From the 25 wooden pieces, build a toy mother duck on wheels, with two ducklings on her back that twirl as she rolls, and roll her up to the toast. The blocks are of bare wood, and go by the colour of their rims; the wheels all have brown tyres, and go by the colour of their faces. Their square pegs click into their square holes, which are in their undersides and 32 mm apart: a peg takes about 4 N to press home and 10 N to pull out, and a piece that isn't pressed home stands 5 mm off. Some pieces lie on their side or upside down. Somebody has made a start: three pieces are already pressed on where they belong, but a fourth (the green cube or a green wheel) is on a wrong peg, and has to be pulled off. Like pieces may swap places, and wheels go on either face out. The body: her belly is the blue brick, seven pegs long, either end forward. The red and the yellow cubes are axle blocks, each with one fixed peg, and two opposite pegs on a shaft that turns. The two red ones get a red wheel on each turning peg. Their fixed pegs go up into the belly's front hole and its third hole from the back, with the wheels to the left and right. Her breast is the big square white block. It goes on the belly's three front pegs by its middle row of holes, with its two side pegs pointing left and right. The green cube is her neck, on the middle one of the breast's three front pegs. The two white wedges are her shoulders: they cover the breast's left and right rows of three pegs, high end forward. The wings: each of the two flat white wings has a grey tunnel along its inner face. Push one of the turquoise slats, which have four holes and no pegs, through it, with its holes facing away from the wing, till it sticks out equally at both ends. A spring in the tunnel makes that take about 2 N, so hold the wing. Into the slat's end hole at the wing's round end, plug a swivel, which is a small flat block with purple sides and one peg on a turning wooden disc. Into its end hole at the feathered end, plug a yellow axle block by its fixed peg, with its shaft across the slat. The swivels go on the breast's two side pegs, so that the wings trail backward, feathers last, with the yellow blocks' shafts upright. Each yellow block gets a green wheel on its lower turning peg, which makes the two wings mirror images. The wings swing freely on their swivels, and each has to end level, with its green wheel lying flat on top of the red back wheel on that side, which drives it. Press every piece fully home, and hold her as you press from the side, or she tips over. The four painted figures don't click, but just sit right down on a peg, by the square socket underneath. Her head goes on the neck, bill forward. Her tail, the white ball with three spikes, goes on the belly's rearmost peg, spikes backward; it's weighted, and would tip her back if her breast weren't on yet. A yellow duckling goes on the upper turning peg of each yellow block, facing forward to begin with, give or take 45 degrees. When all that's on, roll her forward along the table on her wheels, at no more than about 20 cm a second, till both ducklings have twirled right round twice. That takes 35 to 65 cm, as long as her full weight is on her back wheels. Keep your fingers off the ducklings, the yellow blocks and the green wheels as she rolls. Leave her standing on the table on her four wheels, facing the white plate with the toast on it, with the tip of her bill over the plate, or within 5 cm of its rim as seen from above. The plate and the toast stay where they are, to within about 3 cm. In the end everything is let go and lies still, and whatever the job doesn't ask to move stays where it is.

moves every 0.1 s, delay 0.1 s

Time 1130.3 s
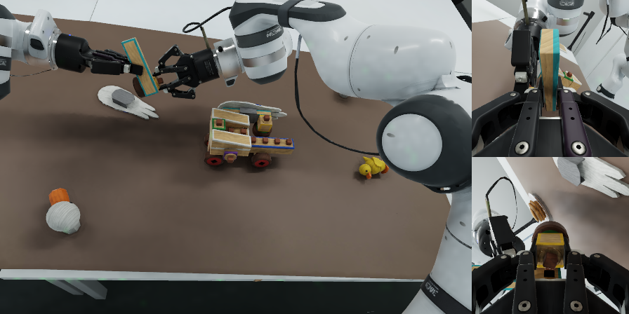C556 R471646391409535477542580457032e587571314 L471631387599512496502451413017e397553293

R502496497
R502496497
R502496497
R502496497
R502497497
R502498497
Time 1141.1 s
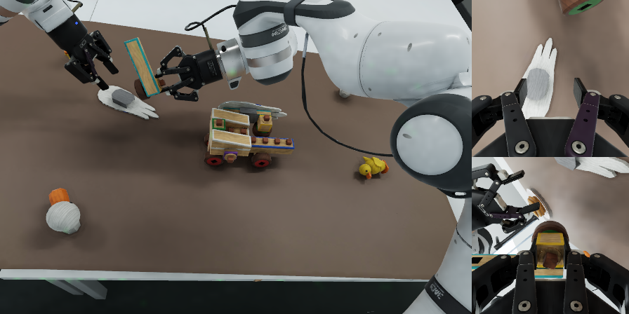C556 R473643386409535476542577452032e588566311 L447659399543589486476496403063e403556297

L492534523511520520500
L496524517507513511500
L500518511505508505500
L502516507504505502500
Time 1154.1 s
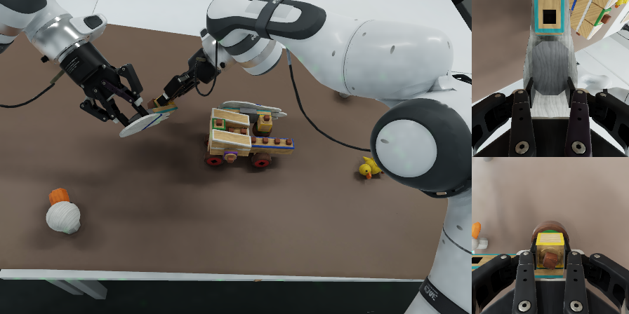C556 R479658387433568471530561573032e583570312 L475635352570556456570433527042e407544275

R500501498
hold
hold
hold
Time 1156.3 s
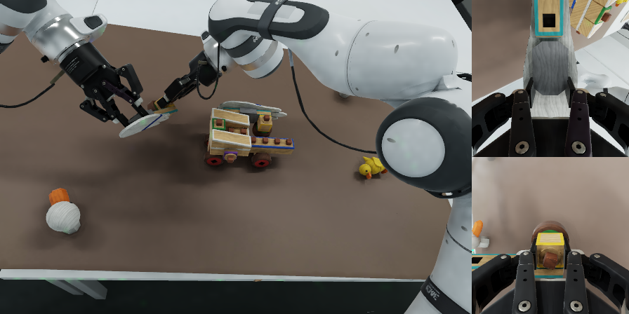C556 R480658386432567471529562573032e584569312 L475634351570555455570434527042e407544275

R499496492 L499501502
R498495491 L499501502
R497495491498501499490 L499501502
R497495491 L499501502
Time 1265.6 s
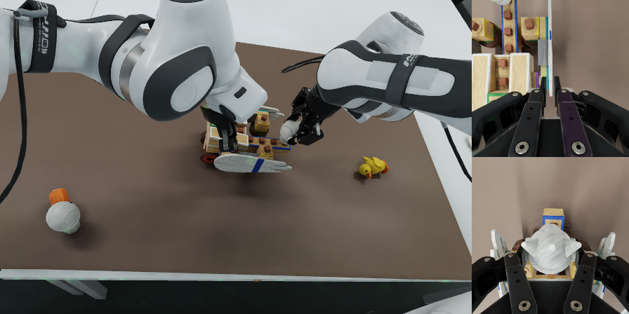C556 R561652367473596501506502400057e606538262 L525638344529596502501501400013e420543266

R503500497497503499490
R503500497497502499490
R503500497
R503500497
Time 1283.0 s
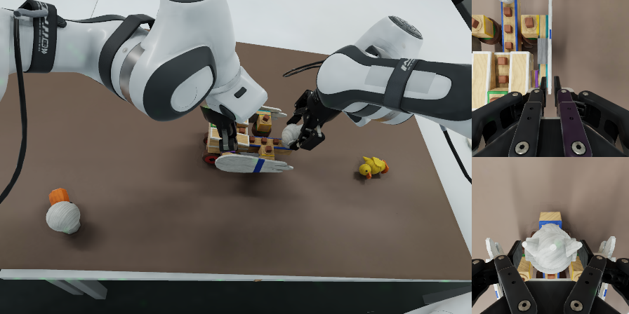C556 R563654366474597500501500400072e606538262 L525638345529596502501501400013e420543266

R504486500 L466491527499492501540
R506480500 L450486540499489502532
R507472501 L436482549499486502536
R508467501 L429478551499485502528
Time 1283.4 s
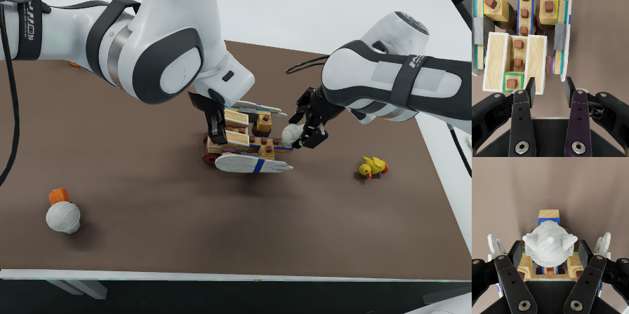C556 R563649366473596499501500400072e607538259 L513637355527596502511499401054e418543267

R508470501 L426479550500481502516
R508476502 L426482548500479502500
R507487502500501497500 L427487547499474503500
R506496502500501497500 L427491548499470503500
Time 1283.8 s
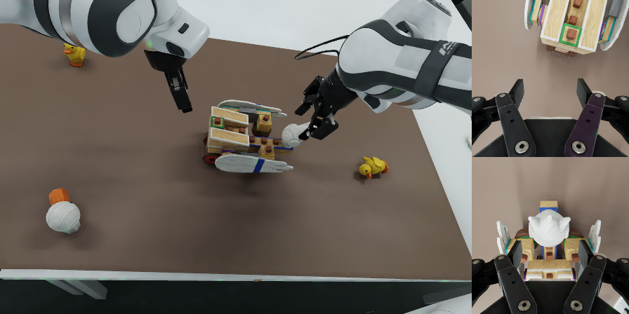C556 R564640366471596500501500400072e609538256 L491632373524597507532499405070e415543268

R506501502500501496500 L428494549499468503500
R505503502500501496500 L429496550499467502500
R505503502500501496500 L431498552499467502500
R505502502500501496500 L432499554500467501500
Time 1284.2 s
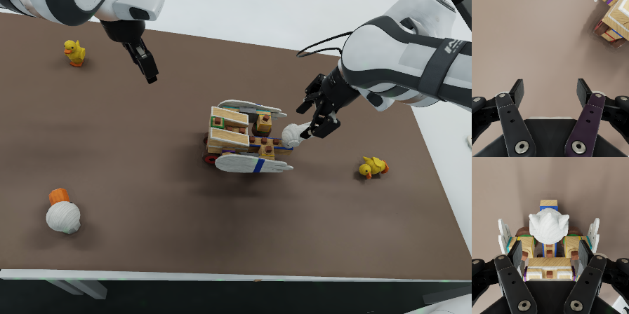C556 R564640366472596500501500400072e609538255 L467631388517598514563500422070e412543271

R503502502 L434501556500467500500
R501501502 L434501557501467499500
R500501502 L436509556501469499500
R499501502 L438516556502472499500
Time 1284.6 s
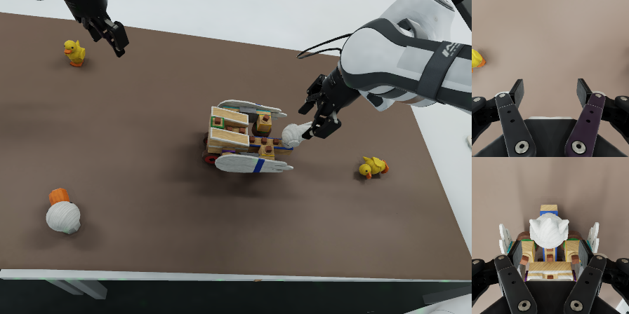C556 R566640366474597500500500400072e609538255 L445632404510598518586501449070e409546278

R499501502 L443530554503477499500
R499501502 L446541554503480499500
R499501502 L447549553503483498500
R499501502 L447553553503484498500
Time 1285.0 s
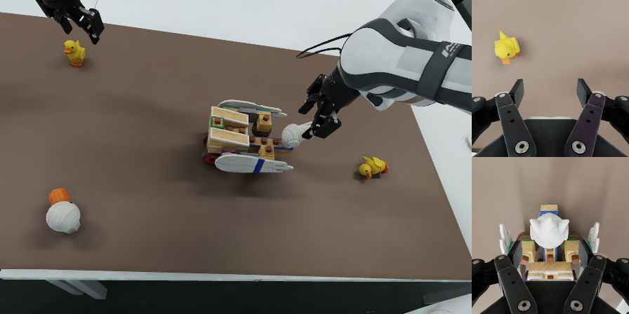C556 R566640366474597500500500400072e609538255 L426642418505598521595501470070e406551289

R499501502 L453547548504486499500
R499501501 L459540543504487499500
R499502501 L473526532503491499500
R499502501 L484515523503494499500
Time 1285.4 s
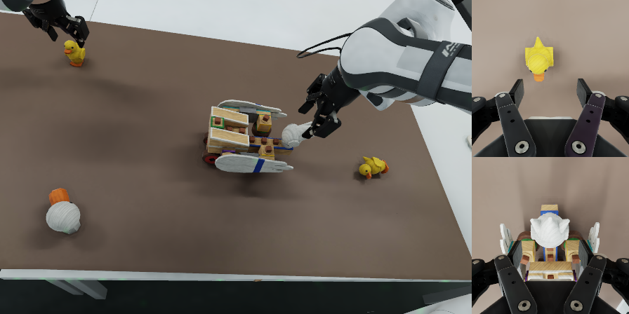C556 R565640366474597500500500400072e609538255 L412658430503597522599501483070e404558300

R499502501 L494510516503497500500
R500501501 L498509513503498500500
R499501501 L500509510503499500500
L500508509
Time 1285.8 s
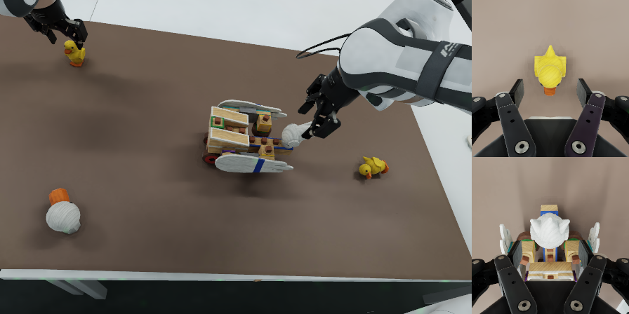C556 R565640366475597500500500400072e609538255 L411662433503597522599500485070e403562304

L500504508
L500501507
L500498506
L500496505
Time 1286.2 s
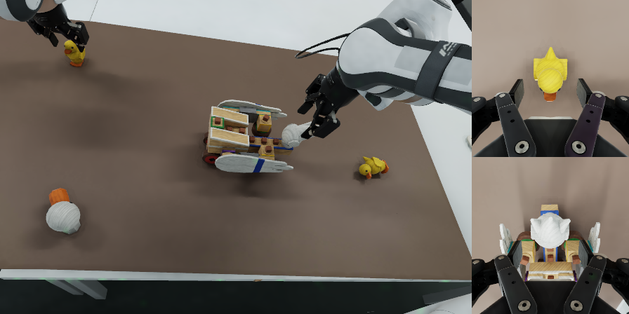C556 R565640366475597500501500400072e609538256 L411664433503597522599500485070e403563305

L500496505
L500496505
L499497504
L500498502
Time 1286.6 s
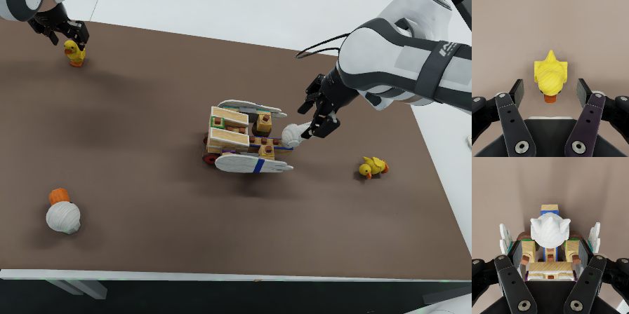C556 R565640366475597500501500400072e609538256 L411664435503597524599501486070e403563305

hold
hold
hold
hold
hold
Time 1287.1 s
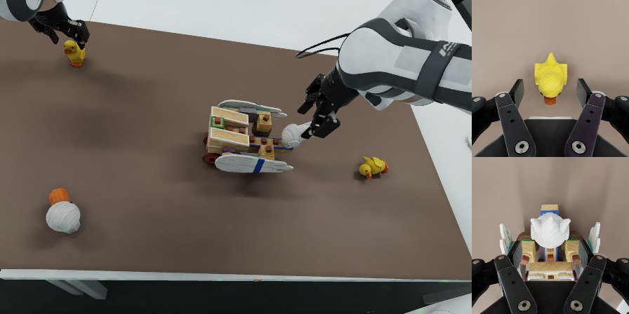C556 R565640366475597500501500400072e609538256 L411663435503597525599501486070e404563305

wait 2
L500506500
L500511502
L500516503
L501520504
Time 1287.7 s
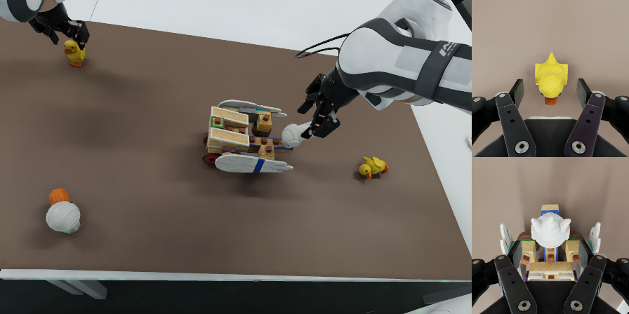C556 R565640366475597500501500400072e609538256 L411665435503597525599501486070e404564306

L501521505
L501519506500501500500
L501515506
L501512506
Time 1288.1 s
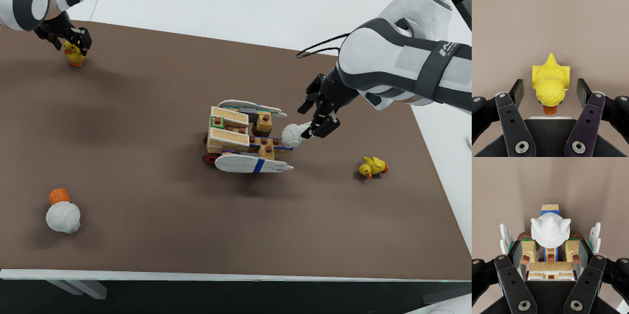C556 R565640366475597500501500400072e609538256 L411670436503597525599501486070e404566308

L501510506
L500510507
L500508506
L500507506
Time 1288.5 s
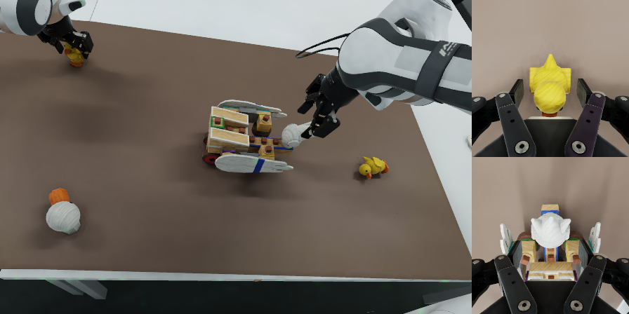C556 R565640366475597500501500400072e609538256 L411673436503597525599501485070e404567309

L500506506
L500504506
L500503505
L500502505
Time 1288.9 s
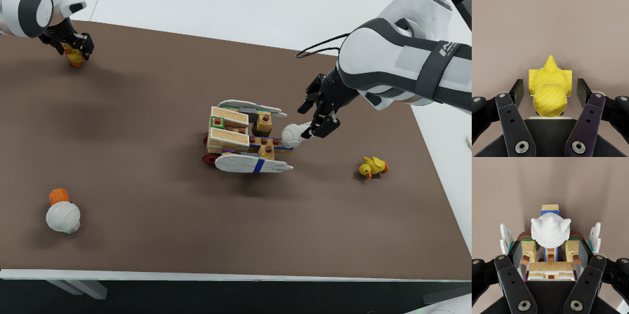C556 R565640366475597500500500400072e609538256 L411674436503597525599501485070e404568310

L500502505
L500502505
L500502504
L500502503500501500460
L500501501500501500460
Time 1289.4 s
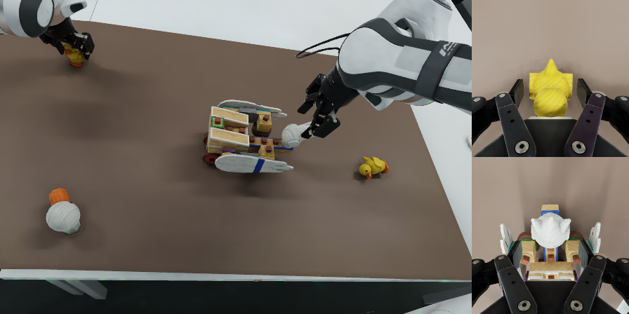C556 R565640366475597500501500400072e609538256 L411675438503597525599501485070e404569310

L500500500500501500460
L500499499500501500460
L500499499500501499460
L500499499500501499460
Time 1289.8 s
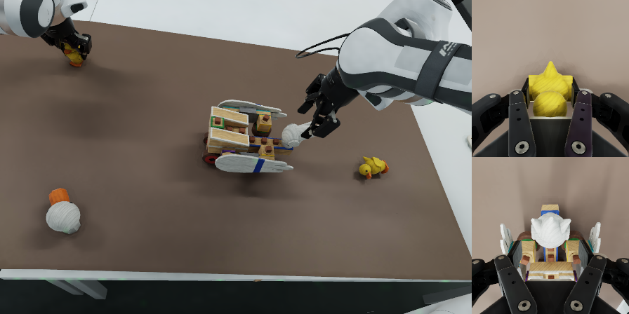C556 R565640366475597500501500400072e609538256 L411675438503597525599501485049e404569311

L500499499500501499460
hold
hold
hold
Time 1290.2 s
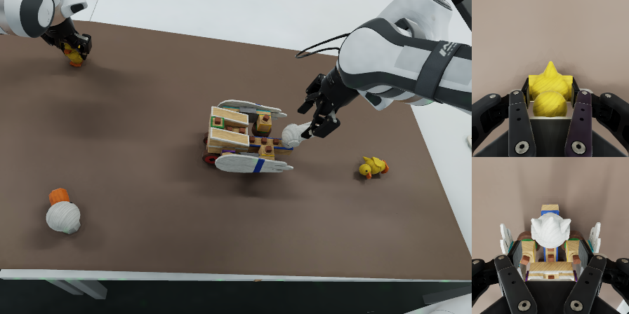C556 R565640366475597500501500400072e609538256 L411675438503597525599501484049e404569311

hold
hold
L501499499
L503499499
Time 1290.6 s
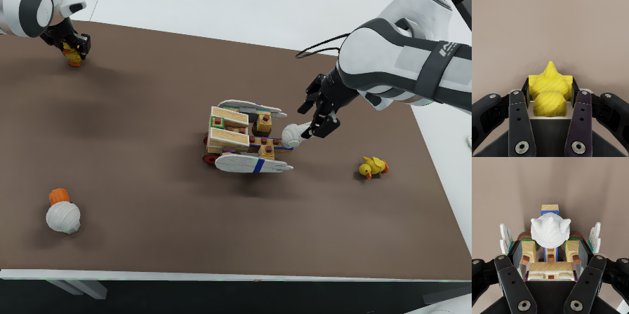C556 R565640366475597500501500400072e609538256 L410675438503597525599501484049e403569311

L503499499
L503499499
L502499499
hold
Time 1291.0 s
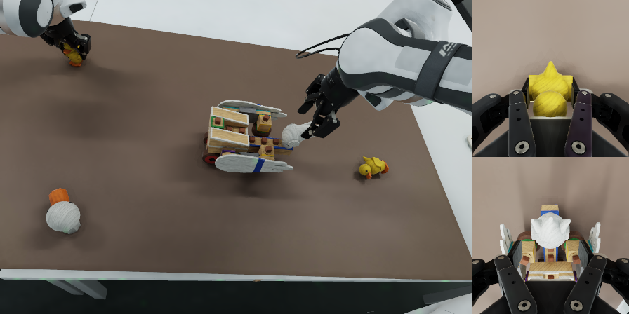C556 R565640366475597500500500400072e609538256 L411675438503597525599501484049e403569311

hold
hold
hold
R508496501 L500495499
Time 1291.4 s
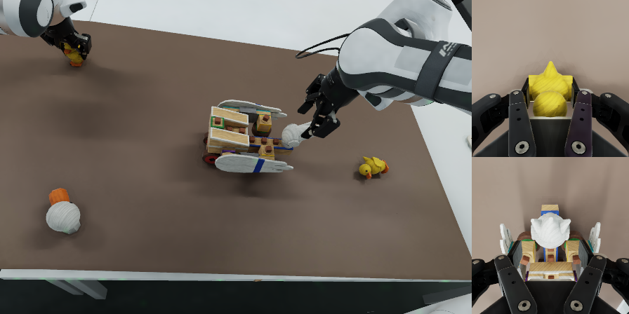C556 R565640366475597500500500400072e609538256 L411675438504597525599500484049e403569311

R516493501500500499500 L499491499
R535484503500500496500 L502476497500501501490
R551476503500499494500 L505462495499502501490
R566467502500499493500 L511442490498505501490
R573461501499498492500 L516427486498507501490
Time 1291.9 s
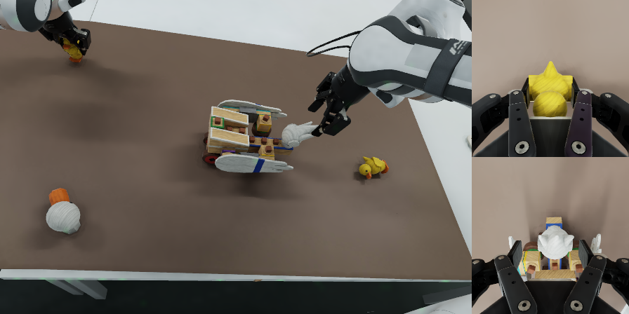C556 R577638369479598501498501400072e610538254 L413667438504597526598500482049e404566308

R574460500499498492500 L520417483498508501490
R571461499499498492500 L522414480498509501490
R556468499499498493500 L529424476497510501490
R543475498499497494500 L535436473497511501490
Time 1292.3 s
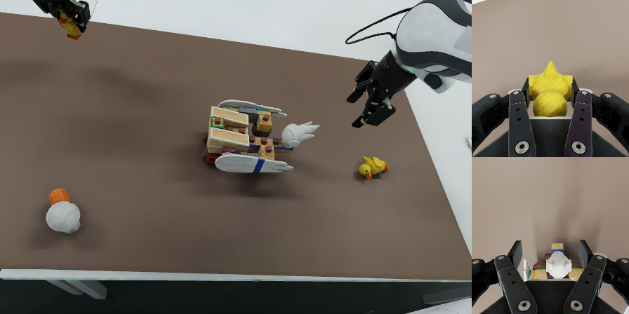C556 R597628370486599501498501400072e612538252 L420641433506597525596501473049e405558300

R526484497499497496500 L549460466497514501490
R515490495499497497500 L560479461498516502490
R509493495498497498500 L568494454498518502490
R507493494498497498500 L571502448497519502490
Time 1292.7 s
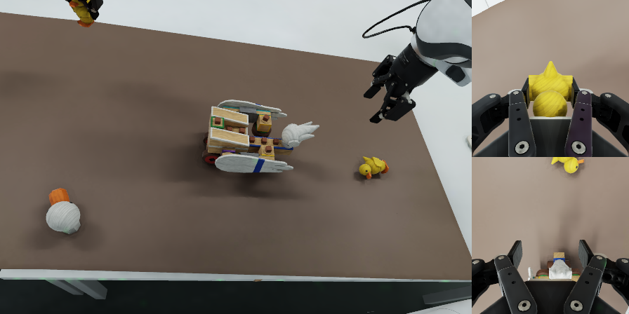C556 R602625371488599502498502400072e612538251 L438630425510597522590500457049e408553292

R507493494498497498500 L570503445498519502490
R507493495499497498500 L568502445498519502490
R506494496 L567501446499518502490
R504495497 L567500447499518501490
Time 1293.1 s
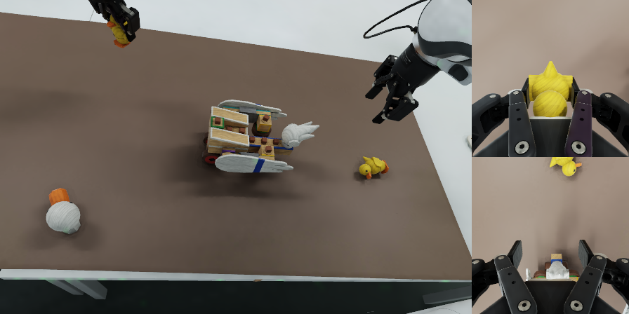C556 R604624370489599500500500400072e612538251 L462630409514598517579500439049e412550286

R501497498 L567500448500519501490
R500499498 L567500449500519501490
L567500450501519500490
L568500451501519500490
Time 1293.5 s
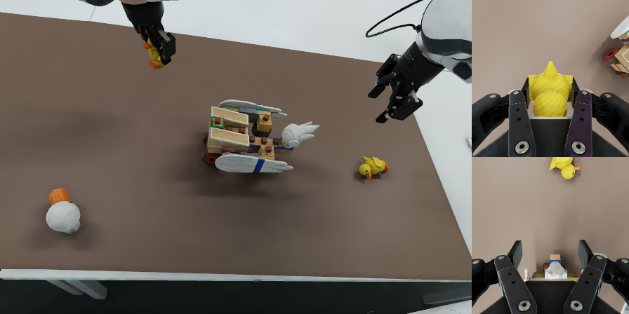C556 R604624370490599500501500400072e612538251 L485630394517598513564499424049e416548282

L568501452501518499490
L569500454502518499490
L569501455502518499490
L570501456502519499490
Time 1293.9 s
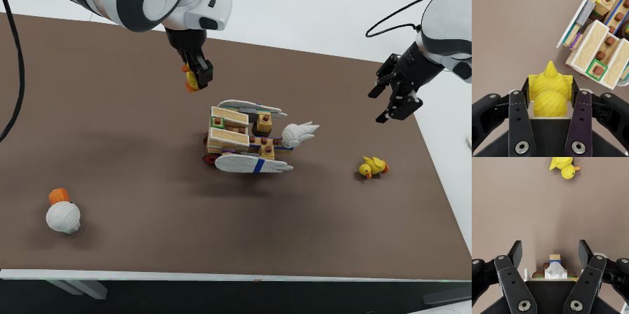C556 R604624370490599500501500400072e612538251 L508630378521597509547498412049e420548280

L572503458502519499490
L574504461502519499490
L574511465502517499490
L574517469502516499490
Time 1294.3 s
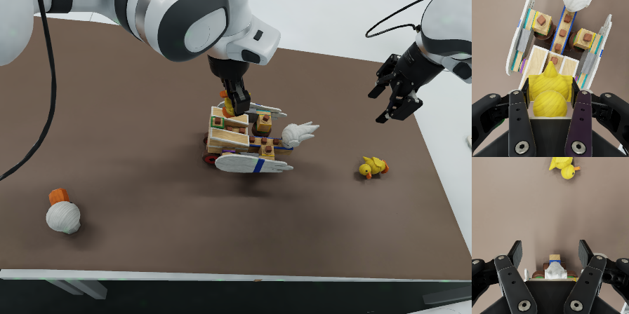C556 R604624369490599500501500400072e612538251 L530629361525597505528498404049e425549280

L563524479503512500490
L553528486503509500490
L535525497503505501490
L522520505503502501490
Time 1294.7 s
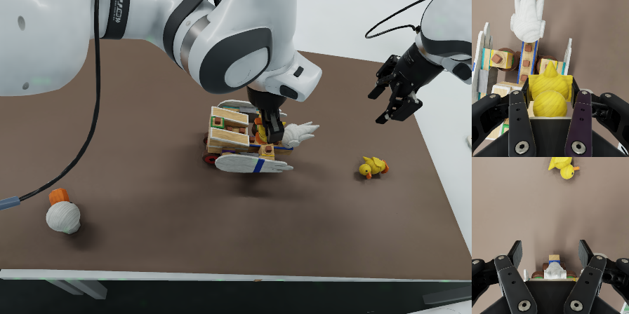C556 R604624369490599500501500400072e612538250 L547636351527596501516497401049e430553283

L511518510503500502490
L506518512504499502490
L504517511504499502490
L504516510504498502490
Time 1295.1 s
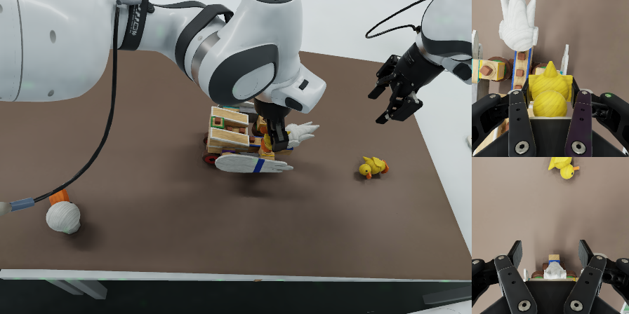C556 R604624369490599500501500400072e612538250 L549641352527596500515496401049e432555286

L503513509504498502490
L502510508504498502490
L501507507504498502490
L501506507504498502490
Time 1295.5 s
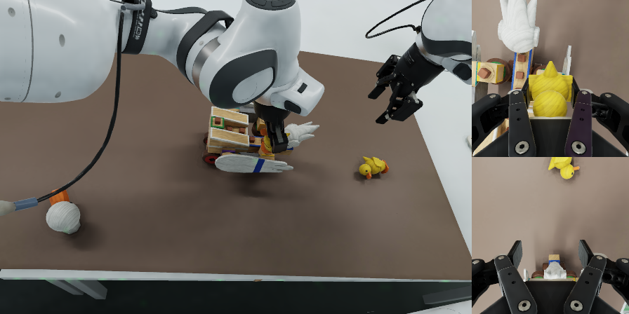C556 R604624369490599500501500400072e612538250 L549642352527596500515496401049e433556287

L501506507504498502490
L501506507504498502490
L501505506503498502490
L500504504
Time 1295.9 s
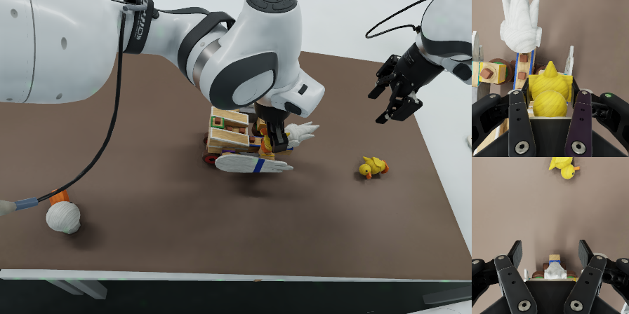C556 R604624369490599500501501400072e612538250 L549643353526596503515499401049e433556287

L500502503
L500500503
L500499502
L500499501
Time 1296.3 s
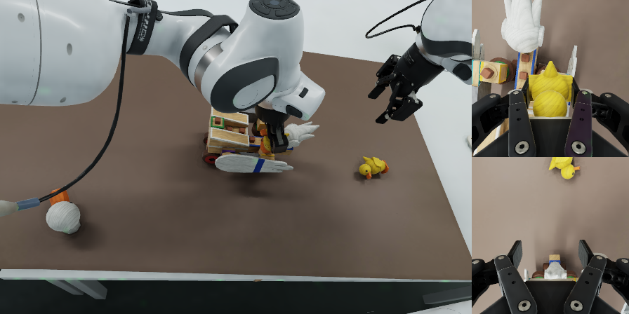C556 R604624369490599500501501400072e612538250 L549644354525597504516500401049e434556287

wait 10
L500501500
L500503500
L500503500
L500503500
L500502500
hold
L500501500
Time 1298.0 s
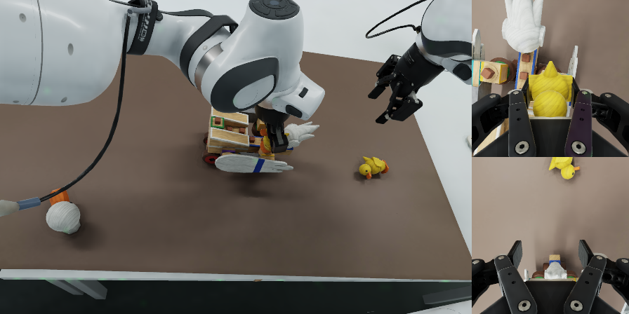C556 R604624369490599500501501400072e612538250 L549645354525597504516500401049e434556287

L500502500
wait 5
L501503500
L501506500
L501506499501507499490
L501505499500513499490
